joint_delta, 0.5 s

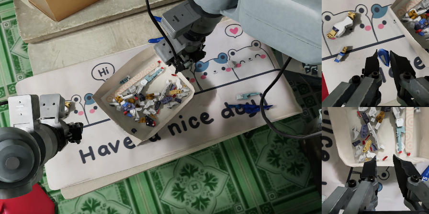R joints 29 66 -78 73 19 -4 -66, 504 -32 97, -13 22 -97, 79 62 4, 21. L joints -20 -21 85 -131 -124 2 -51, 364 182 87, 41 -16 -90, 2 -98 18, 15. Camera 131 -9 980, 30 1 -95, 2 -100 0

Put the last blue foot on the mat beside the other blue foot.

R463559524445479531507501 L572542506517578501556485
